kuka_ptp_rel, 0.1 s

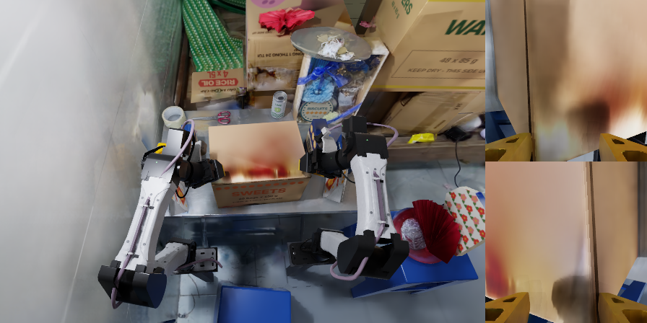R joints -11 68 71 -82 -31 -1, 218 -183 221, 26 49 -83, -4 -86 -51, 41. L joints -13 63 67 -71 25 -25, 210 112 224, 27 -48 -83, 5 -86 52, 40. Camera -141 39 927, 49 -2 -87, -6 -100 -1

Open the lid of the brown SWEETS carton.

R: PTP_REL {A1 -0.01, A2 -0.10, A3 -0.18, A4 0.08, A5 -0.14, A6 0.09}
R: GRIP(40.1)
L: PTP_REL {A1 -0.07, A2 -0.14, A3 -0.23, A4 0.10, A5 0.05, A6 0.06}
